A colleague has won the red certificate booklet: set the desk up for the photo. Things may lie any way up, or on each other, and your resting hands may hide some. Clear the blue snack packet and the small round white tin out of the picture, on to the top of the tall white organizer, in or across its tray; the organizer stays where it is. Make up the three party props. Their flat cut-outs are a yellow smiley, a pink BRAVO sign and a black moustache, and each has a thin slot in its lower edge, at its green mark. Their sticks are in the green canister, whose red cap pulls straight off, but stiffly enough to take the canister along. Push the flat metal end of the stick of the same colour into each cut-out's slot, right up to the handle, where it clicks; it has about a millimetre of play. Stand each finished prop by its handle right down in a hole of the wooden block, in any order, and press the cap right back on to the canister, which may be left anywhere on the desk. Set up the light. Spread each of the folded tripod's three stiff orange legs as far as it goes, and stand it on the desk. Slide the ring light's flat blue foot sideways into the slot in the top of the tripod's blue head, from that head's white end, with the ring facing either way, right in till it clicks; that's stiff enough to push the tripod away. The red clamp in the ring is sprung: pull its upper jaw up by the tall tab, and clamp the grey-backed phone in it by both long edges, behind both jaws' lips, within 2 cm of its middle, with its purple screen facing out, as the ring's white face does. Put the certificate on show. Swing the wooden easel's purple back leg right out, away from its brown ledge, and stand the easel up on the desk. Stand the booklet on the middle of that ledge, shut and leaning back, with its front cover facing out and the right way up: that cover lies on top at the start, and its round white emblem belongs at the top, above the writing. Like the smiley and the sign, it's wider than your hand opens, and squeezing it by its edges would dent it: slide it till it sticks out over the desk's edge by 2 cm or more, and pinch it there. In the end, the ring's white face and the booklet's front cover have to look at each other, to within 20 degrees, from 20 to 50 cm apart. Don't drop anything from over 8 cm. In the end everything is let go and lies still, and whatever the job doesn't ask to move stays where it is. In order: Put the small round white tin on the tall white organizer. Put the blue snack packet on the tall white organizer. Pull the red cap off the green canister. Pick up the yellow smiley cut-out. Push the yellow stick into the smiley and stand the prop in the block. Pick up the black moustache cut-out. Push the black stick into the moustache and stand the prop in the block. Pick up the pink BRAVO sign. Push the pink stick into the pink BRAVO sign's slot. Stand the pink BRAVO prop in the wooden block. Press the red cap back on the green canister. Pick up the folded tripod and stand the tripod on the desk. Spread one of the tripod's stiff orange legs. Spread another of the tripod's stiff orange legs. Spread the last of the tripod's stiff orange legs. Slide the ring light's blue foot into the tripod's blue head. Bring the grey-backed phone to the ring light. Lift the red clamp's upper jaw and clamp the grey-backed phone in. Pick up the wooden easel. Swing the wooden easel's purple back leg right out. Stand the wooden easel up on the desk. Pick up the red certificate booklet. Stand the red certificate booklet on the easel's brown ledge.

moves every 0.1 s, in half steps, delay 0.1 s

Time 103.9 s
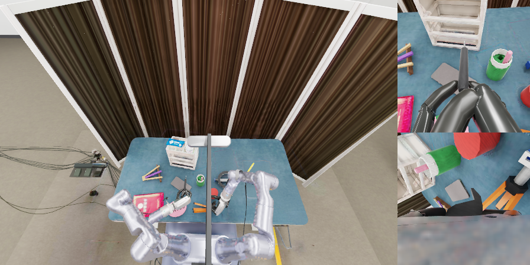C552 R517786329445562557509572431048e576679322 L475769342498554584600506499011e406709310

R460500499499504516490 L478510462509508508493
R463500499499504516490 L482512460509508505493
R448498499498504520490 L476514446515512508493
R438498498498506523490 L472522432513512509493
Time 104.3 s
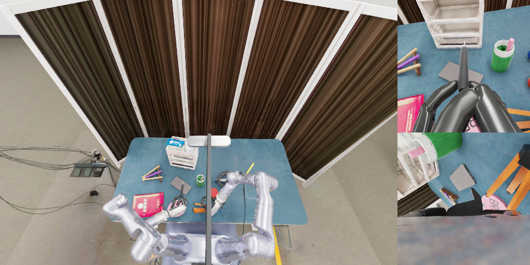C552 R507786329439554558498572430048e578685323 L470771332501545589599513492011e402712305

R459498501499504516490 L482512457509508505493
R460500499498504514490 L485514454509508505493
R446498500498506520490 L481514443515510508493
R436498496497506524490 L479522430513512509493
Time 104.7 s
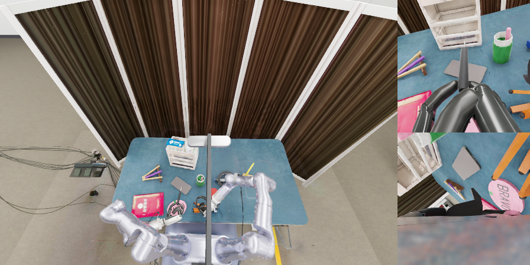C552 R496785328434546559487570430048e579692324 L466774322506537593597520486011e399716299

R459500501499504516490 L486514455509508505493
R460500499499504516490 L489514455510508504493
R446498500498506520490 L488514441516510506493
R440498498497506521490 L486520431515512508493
